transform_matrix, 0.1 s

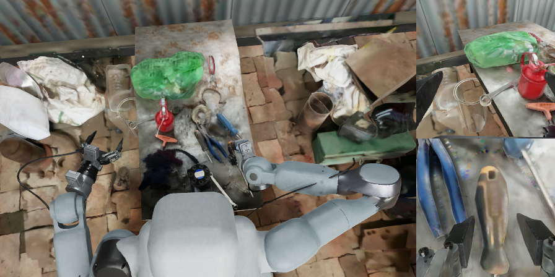R 392 -157 28, 48 14 -87, 30 -95 1, 46. L 417 319 229, 92 -28 -27, -30 -95 -2, 101. Camera 8 -21 1276, 34 -2 -94, -3 -100 0
right matrix: 0.826 0.298 0.479 0.392 0.264 -0.955 0.138 -0.157 0.498 0.013 -0.867 0.028; gripper: 0.046
left matrix: 0.254 -0.297 0.921 0.417 -0.100 -0.955 -0.281 0.319 0.962 -0.021 -0.272 0.229; gripper: 0.101

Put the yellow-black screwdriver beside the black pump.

right matrix: 0.827 0.299 0.477 0.391 0.265 -0.954 0.139 -0.157 0.496 0.011 -0.868 0.019; gripper: 0.048
